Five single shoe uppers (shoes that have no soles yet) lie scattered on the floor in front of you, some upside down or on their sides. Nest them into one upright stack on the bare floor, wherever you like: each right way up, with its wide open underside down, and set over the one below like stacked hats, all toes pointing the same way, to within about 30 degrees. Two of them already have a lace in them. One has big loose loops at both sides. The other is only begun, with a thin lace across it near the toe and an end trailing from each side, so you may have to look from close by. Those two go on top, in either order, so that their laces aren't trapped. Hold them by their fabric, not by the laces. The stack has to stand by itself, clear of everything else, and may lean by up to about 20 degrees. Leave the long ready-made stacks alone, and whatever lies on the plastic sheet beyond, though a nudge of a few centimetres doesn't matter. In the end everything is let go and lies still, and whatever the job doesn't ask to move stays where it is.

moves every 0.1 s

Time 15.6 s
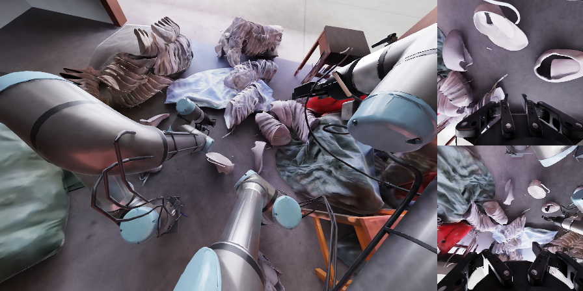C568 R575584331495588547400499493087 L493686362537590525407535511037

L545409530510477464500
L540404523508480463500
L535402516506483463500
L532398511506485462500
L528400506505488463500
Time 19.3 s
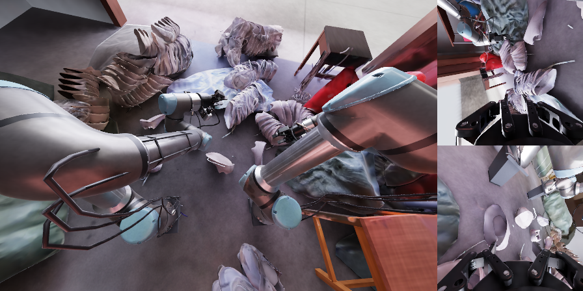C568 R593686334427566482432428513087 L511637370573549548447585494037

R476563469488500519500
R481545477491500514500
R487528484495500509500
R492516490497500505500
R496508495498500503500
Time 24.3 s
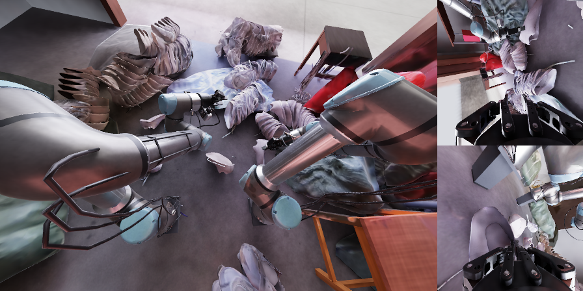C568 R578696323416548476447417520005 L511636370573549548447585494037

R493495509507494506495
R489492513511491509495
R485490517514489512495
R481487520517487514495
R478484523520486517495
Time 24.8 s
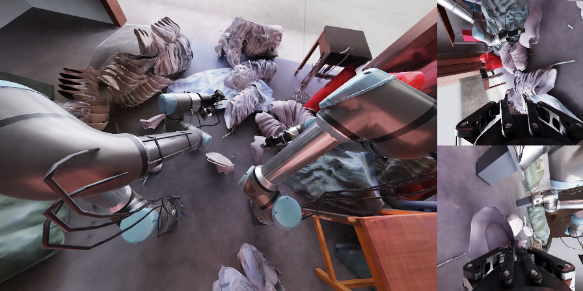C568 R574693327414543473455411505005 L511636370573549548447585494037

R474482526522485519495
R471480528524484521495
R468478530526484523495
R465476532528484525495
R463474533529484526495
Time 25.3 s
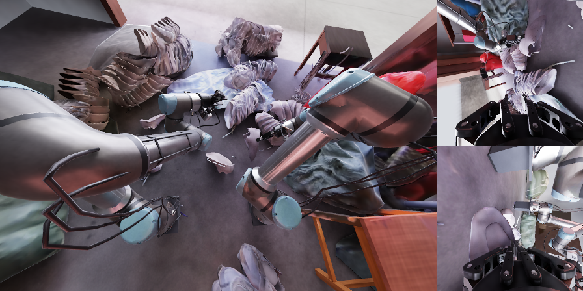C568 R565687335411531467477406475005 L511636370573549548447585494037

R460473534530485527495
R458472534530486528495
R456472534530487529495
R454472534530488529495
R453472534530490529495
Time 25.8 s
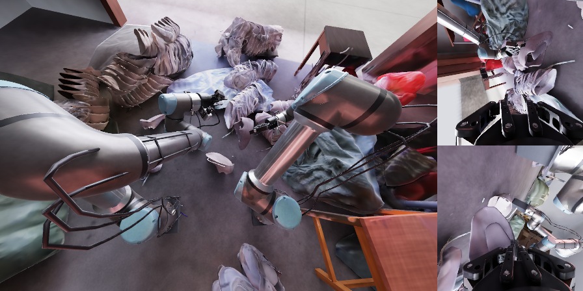C568 R553679345409516461509417445005 L511636370573549548447585494037

R452473533529491528495
R452474532528493527495
R452475530527494526495
R453476528525496525495
R454477526523497523495
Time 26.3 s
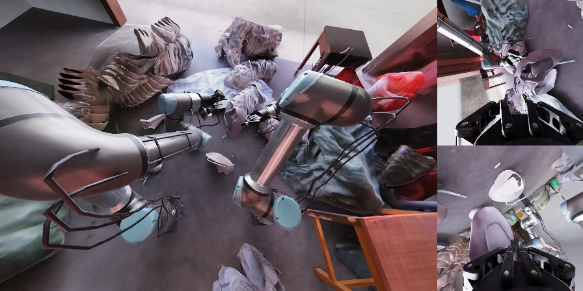C568 R538671355410502457534442426005 L511636370573549548447585494037

R456479523521498521495
R459481521520499519495
R462484518518499517495
R467486516515499515495
R472488513513500513495
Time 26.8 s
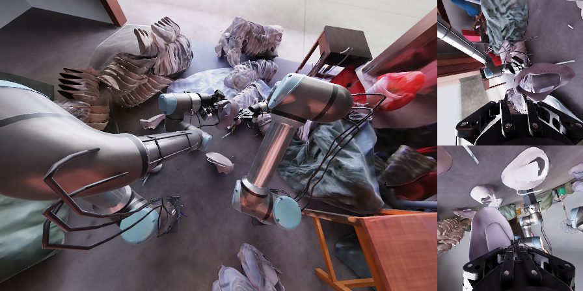C568 R526665361411494455545466417005 L511636370573549548447585494037

R477491511510500510495
R484494508507500507495
R489496505504500505495
R494498503502500503495
R497499502
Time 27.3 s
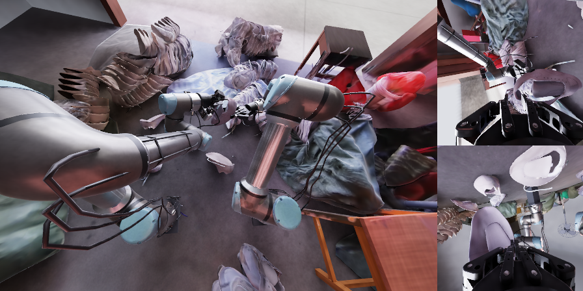C568 R522663363412490454547475415005 L511636370573549548447585494037

hold
hold
hold
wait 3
L504502501501500500500
L507505503502500500500
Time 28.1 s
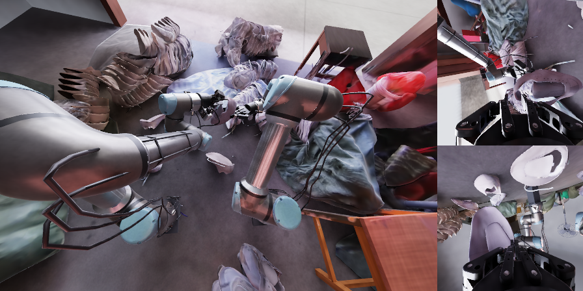C568 R521663363412490454547476415005 L511636370573549549447585494037

L511507505503499500500
L513510506503499500500
L515511507
L515511508
L512509507
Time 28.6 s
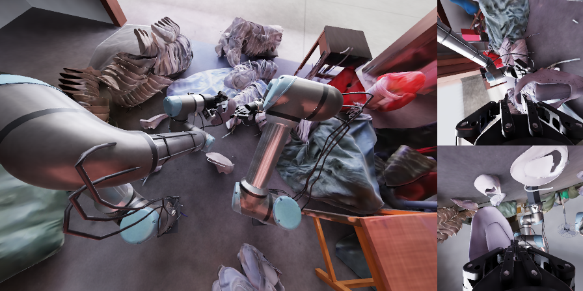C568 R521663363412490454547476415005 L514639371572547550447585496037

L512509508
L511508508
L511508508
L509507506500500500494
L507506505500500500494
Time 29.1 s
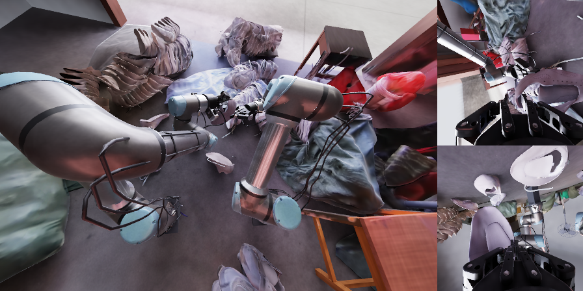C568 R521663363412490454547476415005 L518641374572547551448585496037

L505504503500500500464
L503503502500500500464
L502502501500500500466
L501502501500500500470
L501501501500500500476
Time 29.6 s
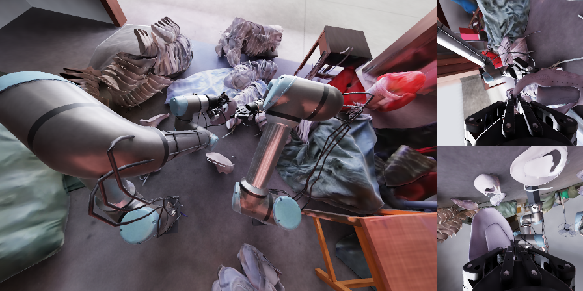C568 R522663363412490454547476415005 L519642374572547550447585496010

L502499501500500499490
R499501500501500500531 L501499501500500499492
R500501500500500500531 L501499500500500499493
R500501500500500500531 L501499500500500500493
R500501500500500500531
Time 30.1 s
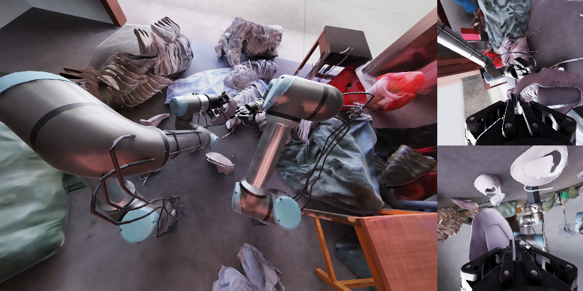C568 R522663363412490454547476415018 L519642375573547551448585496008

R502501501500500500524 L497500498
R504501502500500500510 L494501497
R506501503 L492500496
R507501504 L491500496
R507501504 L491500496
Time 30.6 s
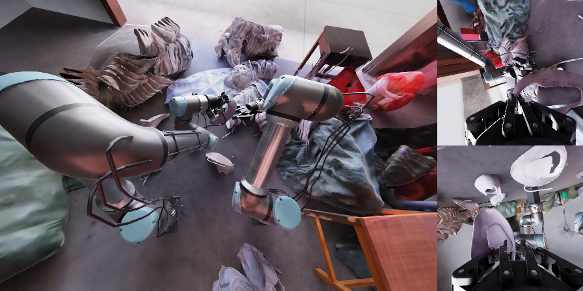C568 R522663364412490454547476415035 L518642374572547550448585496007

R507501504 L492499496
R507502504 L492499496
R506502504 L493499497
R506502503 L493499497
R505501503 L494499497
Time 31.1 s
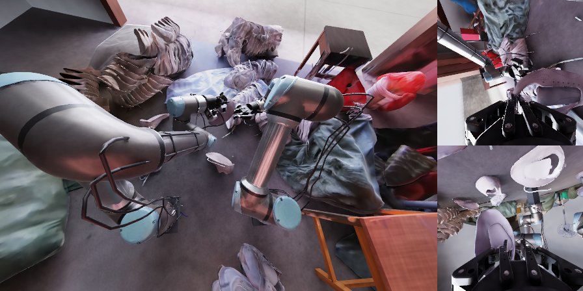C568 R524663365412490454547476415035 L516641373572547550448585496007

R504501502 L494500498
R504501502500500500494 L495500498
R504501502500500500494 L495500498
R504501502500500500494 L495500498
R504501503 L495499497
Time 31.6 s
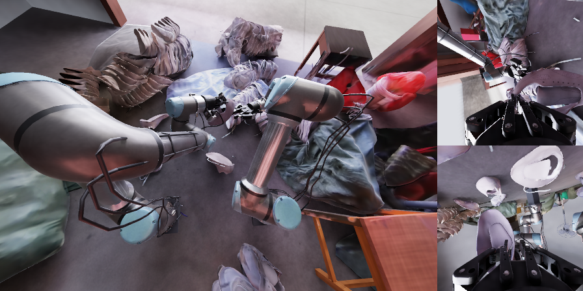C568 R525663365412490454547476415031 L515641372572547550448585496007

R504501503 L495499497
R504501503 L495499497
R504501502 L495500498
R504501502 L494500498
R504501502 L494500498
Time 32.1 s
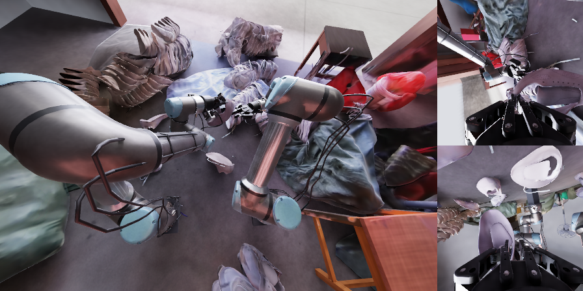C568 R527663366412490454547476415029 L514641372572547550448585496007

R503501502 L495500498
R502501502 L496500498
R502501501 L497500499
L498500499
hold
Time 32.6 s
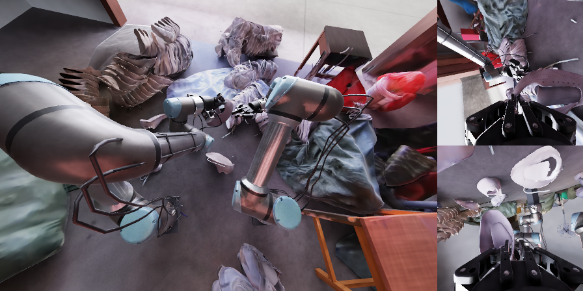C568 R527664366412490454547476415029 L513641371572547550448585496007

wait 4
L499504500500501501493
L496516499499502507493
L490534497498504514493
L482556493496507524493
L473575486494510532493
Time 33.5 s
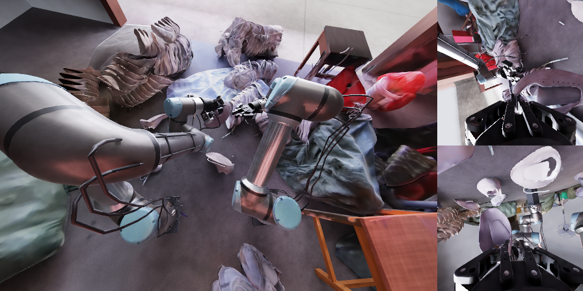C568 R527664366412490454547476415029 L511648371568555548439579496007

L463589477492515539493
L453598467490520543493
L445600456487524545493
L439596447485528544493
L437587442484529541493
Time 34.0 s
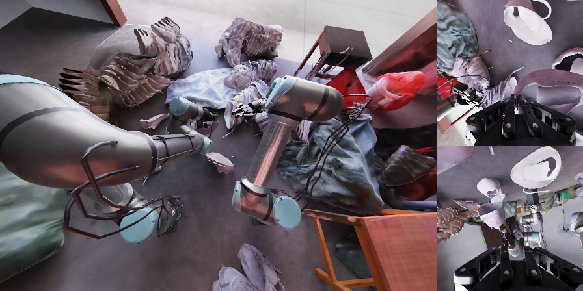C568 R527664366412490454547476415029 L497676361545585529411545505007

L439573441483529536494
L446557446485526529494
L458540458488520521494
L472525471492513514494
L484514483495508508494
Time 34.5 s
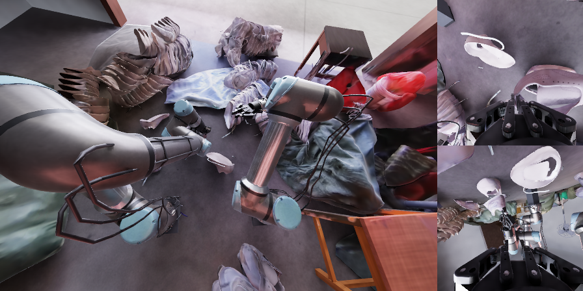C568 R527664366412490454547476415029 L483692348524597509405522523007

L492507491497504504494
L496504496498502502494
L498502498
hold
hold
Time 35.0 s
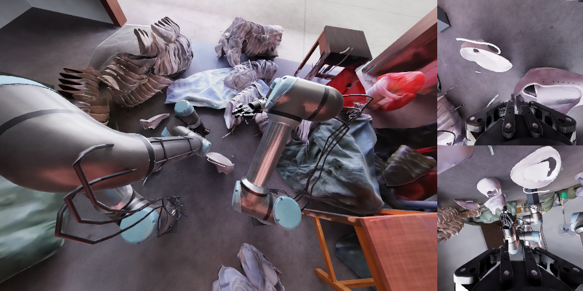C568 R527664366412490454547476415029 L480694345521598505405519525007

hold
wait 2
L503506499501500498494
L505511498501501496494
L507514497501501495494
L505519497500501496494
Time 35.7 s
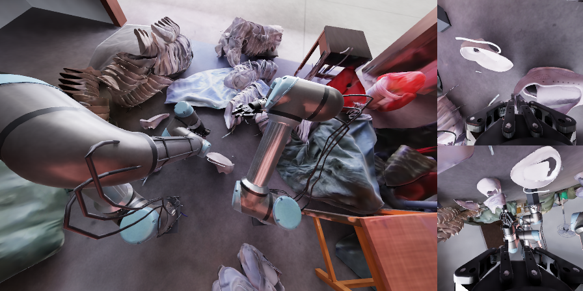C568 R527664366412490454547476415029 L481695345523597506406520526007

L503521497
L502521498
L501522499
L500523499
L500522499
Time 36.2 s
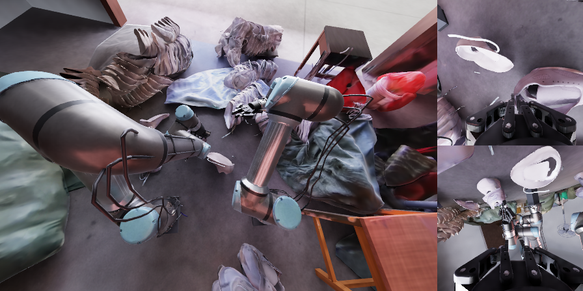C568 R527664366412490454547476415029 L482702345525597505406523526007

L498522500
L497522500
L495522501
L495522502
L496516501500500500520
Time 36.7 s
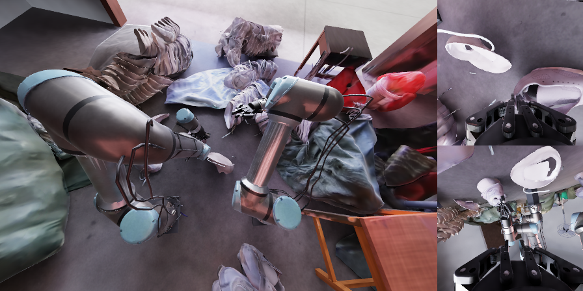C568 R527664366412490454547476415029 L482709345525597505406523526007

L497511501501500500520
L497507500500500501519
L496505499500500501519
L496498498500500501516
L496490498
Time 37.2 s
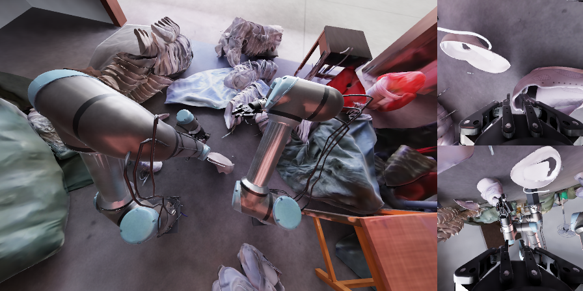C568 R527664366412490454547476415029 L481711346525597506406522527027

L495484498
L494479499
L494477499500500500510
L494477499500500500510
L494477499500500500510
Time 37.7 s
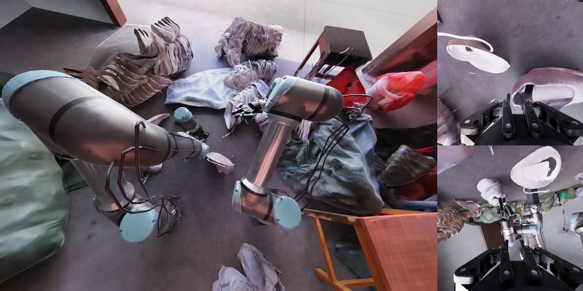C568 R527664366412490454547476415029 L479706345524597506406522527026

L495477498500500500510
L496476499500500500506
L498475499
L499475499
L500475499
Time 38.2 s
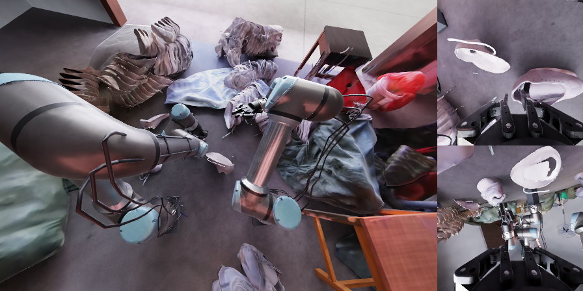C568 R527664366412490454547476415029 L478699345524597505406522526037

L500474500
L500474500
L500480501
L500486501
L501491501
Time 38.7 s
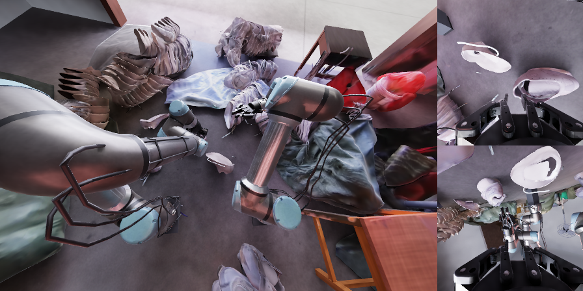C568 R527664366412490454547476415029 L478692345524597505406522526037

L501495501
L501496500
L501498500
hold
hold
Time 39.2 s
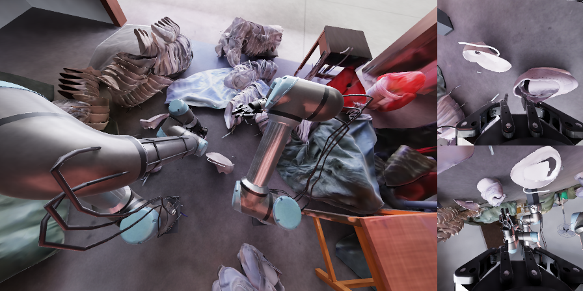C568 R527664366412490454547476415029 L478691345524597506406522526037

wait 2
R495485506509500500500
R484450518530499502500
R472414526550497505500
R469403526555496506500
R474420519545496505500
R482445511530497504500
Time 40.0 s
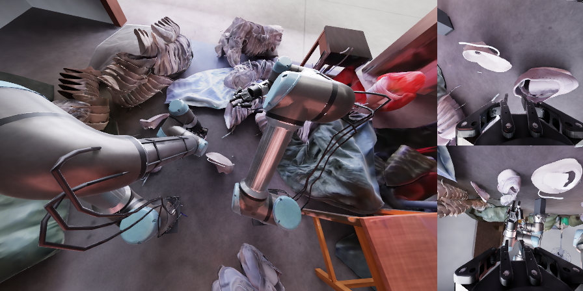C568 R521643372413507451549514414029 L478691345524597506406522527037

R490469505517498502500
R495485502508499501500
R498493501504500500500
R499496501
hold
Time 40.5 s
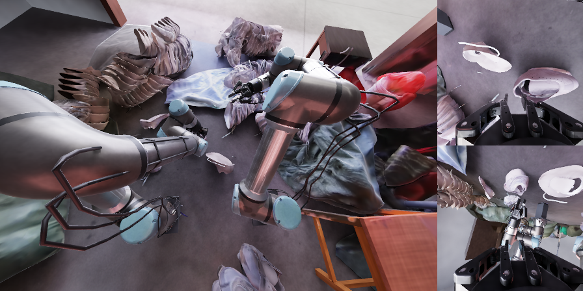C568 R519638373413511451550524417029 L478692345524597506406522526037

hold
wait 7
L498500503500499500500
L492502509498495502500
L484506518496488504500
L472511529493480508500
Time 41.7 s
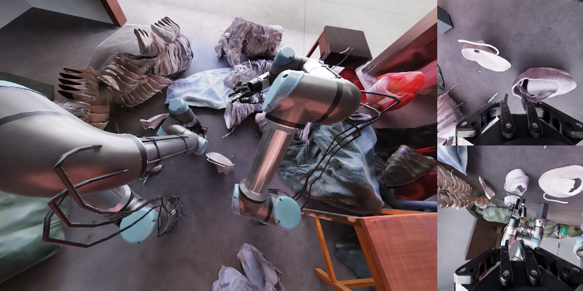C568 R519637373413511451550524417029 L476692347523597505405521522037

L459516540490472511500
L445519548487464515500
L431521554485457518500
L417521557484451521500
L405521557484447524500
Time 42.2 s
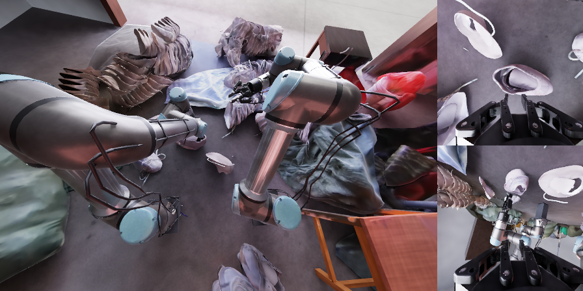C568 R519637373413511451550524417029 L462697359509600499401508488037

L393519554484445526500
L384516549484443528500
L377513542485443530500
L373509534485444531500
L372505525486446532500
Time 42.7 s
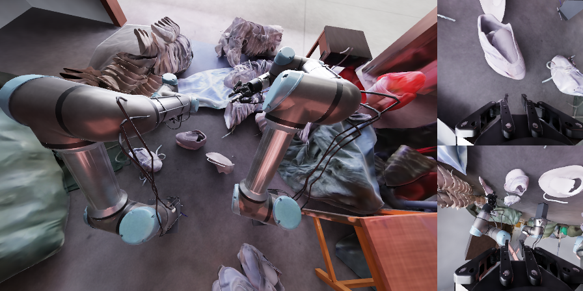C568 R519637373413511451550524417029 L429702375486597481426477437037

L374502517487450532500
L379499509489454531500
L388497503490459529500
L399495498491464527500
L413494495492470523500
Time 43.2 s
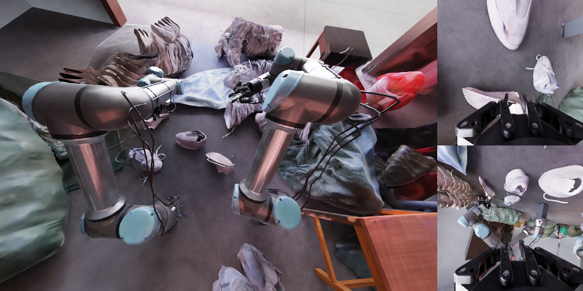C568 R519637373413511451550524417029 L393702380471586458476451416037

L429495494494476519500
L449496494495483514500
L467498496497489509500
L481499497498494505500
L490500498499497503500
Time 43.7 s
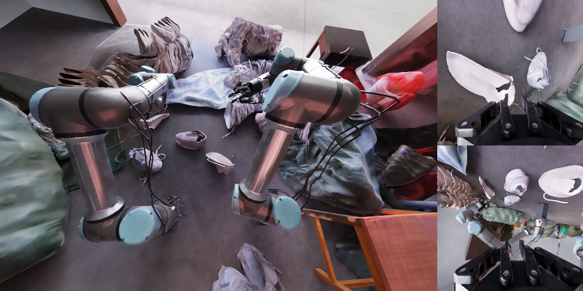C568 R519637373413511451550524417029 L376700379467579447502445417037

L495501499
L498501499
hold
hold
hold
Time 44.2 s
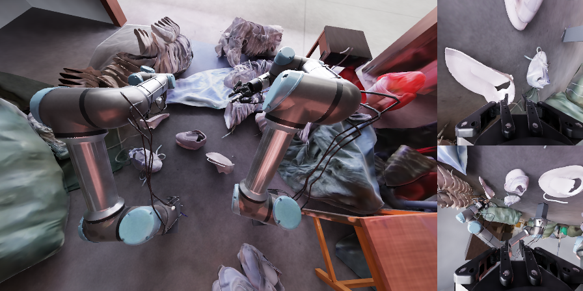C568 R519637373413511451550524417029 L375700378467578447503445417037

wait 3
L500503498
L499506495499498500500
L498509493
L498511491498497500500
L496513489498497500500
L495515489
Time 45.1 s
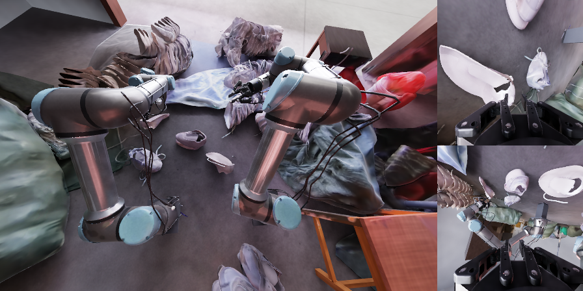C568 R519637373413511451550524417029 L374703376468577445505444418037

L494516488
L494517488
L495513490
L496510492500500500494
L497507495500500500494
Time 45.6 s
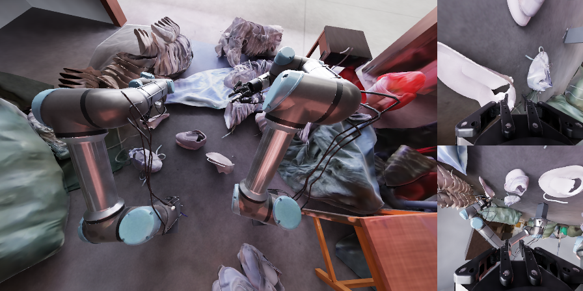C568 R519637373413511451550524417029 L372707373469577444506443418037

L498504496500500500464
L499503498500500500464
L499502498500500500467
L499501499500500500470
L499501499500500500477
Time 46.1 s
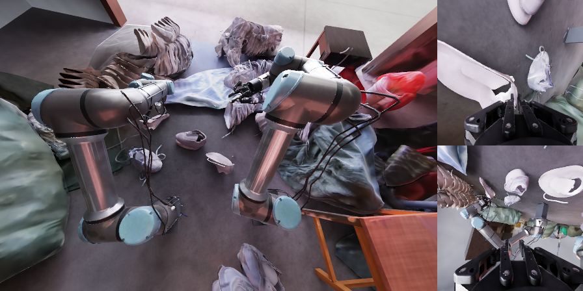C568 R519637373413511451550524417029 L372708373469577444506443418010

L499501499500500500491
L500495500500500500493
L500488500500500500494
L500482500500500500494
L500480500
L500477502
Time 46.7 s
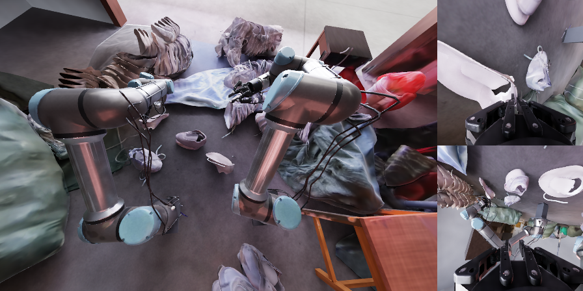C568 R519637373413511451550524417029 L372706372469577444506443418006

L500476502
L500474502
L500476502
L500482502
L500487502
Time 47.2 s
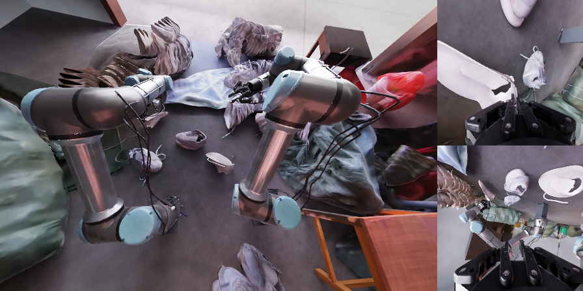C568 R519637373413511451550524417029 L372700372469577444506443418006

L500491502
L500494502
L500495502
L501496502
L501497501
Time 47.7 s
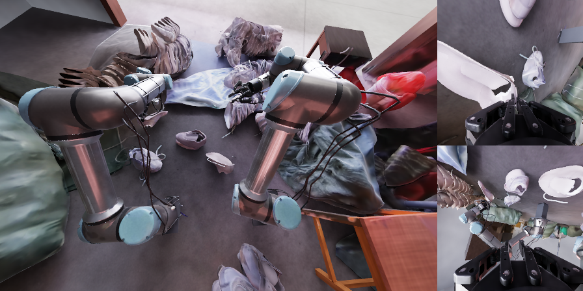C568 R519637373413511451550524417029 L372698372469577444506443418006

hold
hold
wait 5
L502502501501500500495
L509503504504497500495
L521504510509493500495
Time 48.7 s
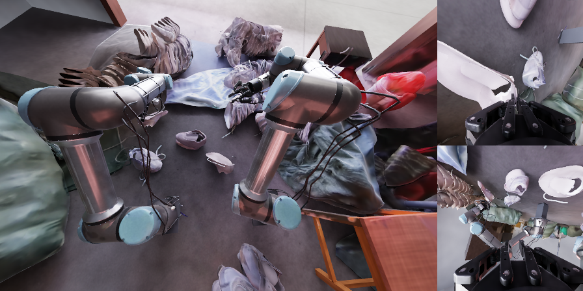C568 R519637373413511451550524417029 L372698373469577445506443418006

L535504517515488499495
L551504524521483498495
L567503531526478496495
L583499537530473494495
L597494542533469490495
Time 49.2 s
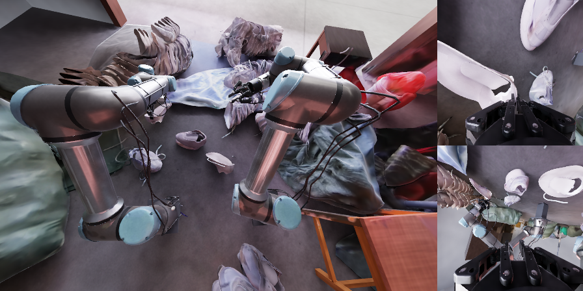C568 R519637373413511451550524417029 L389700380480589459522463410006

L610486545534466486495
L622476546534464481495
L596478535526472484495
L603469532525472479495
L610458527524472475495
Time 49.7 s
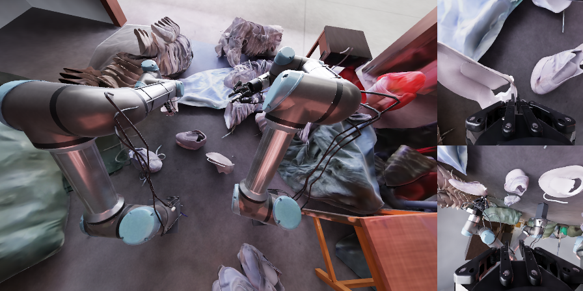C568 R519637373413511451550524417029 L418695391503599485546485412006

L624444523524470469495
L600451516518477474495
L605440509516478470495
L608430499514480466495
L586442496510485472495
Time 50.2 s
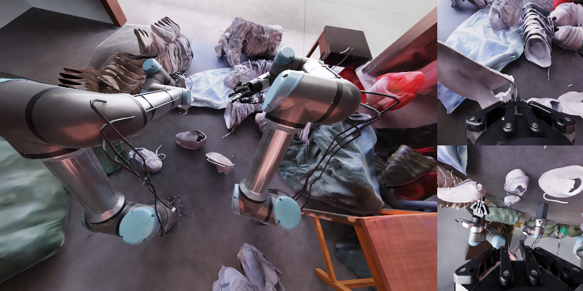C568 R519637373413511451550524417029 L454678397535593512565485426006

L592431486509486468495
L593423475506488466495
L597413463505490462495
L576429467503493470495
L572426458501496469495
